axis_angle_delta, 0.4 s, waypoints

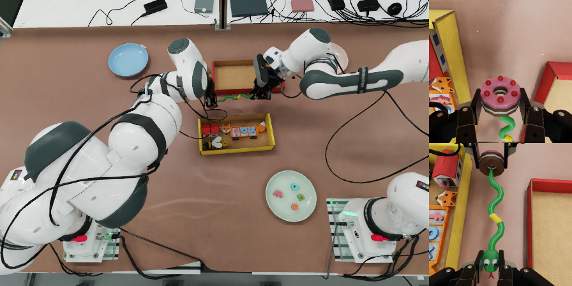R 499 -127 92, -5 47 -88, 100 9 -1, 23. L 478 40 86, 3 -27 -96, 100 9 1, 47. Camera -12 26 938, 33 2 -94, -1 -100 -2

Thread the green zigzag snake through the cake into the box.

right position: 0.0 0.0 0.1; rotation: 0.33 -0.42 0.84 0.4; gripper: 0.0
left position: 0.0 -0.7 0.2; rotation: -0.90 0.39 0.19 0.4; gripper: 0.8
